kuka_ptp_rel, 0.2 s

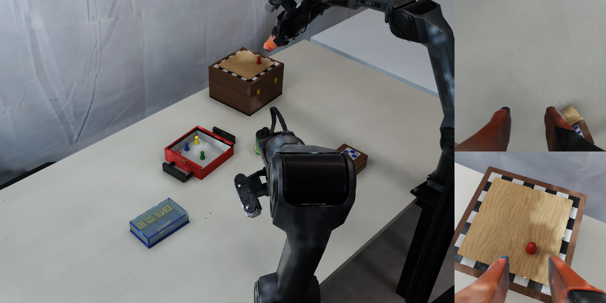R joints -7 124 -108 27 48 -42, 567 -290 180, 59 25 -77, 39 -92 -1, 27. L joints -34 77 -35 -22 31 -87, 178 87 111, 20 -39 -90, 84 -40 36, 26. Camera -301 715 870, 56 -54 -63, -70 -72 0

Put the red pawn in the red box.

R: PTP_REL {A1 0.11, A2 0.25, A3 -0.13, A4 0.00, A5 -0.18, A6 0.02}
R: GRIP(27.9)
L: GRIP(26.5)
